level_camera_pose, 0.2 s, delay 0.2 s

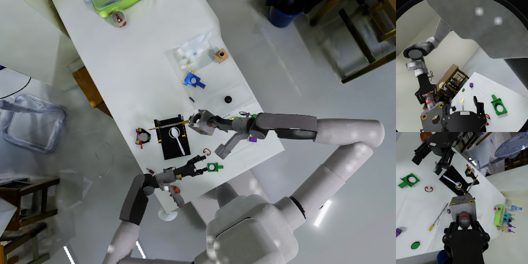R 56 1073 95, -59 80 13, -63 -56 54, 30. L 18 1121 -80, 93 17 33, 11 72 -68, 69. Camera 1318, -1 100 5, 100 1 0
R514768274441580513437444554030 L504780230593517533511572432069

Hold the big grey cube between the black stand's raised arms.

R512766276422561513447424538000 L501774226591513538527551418070
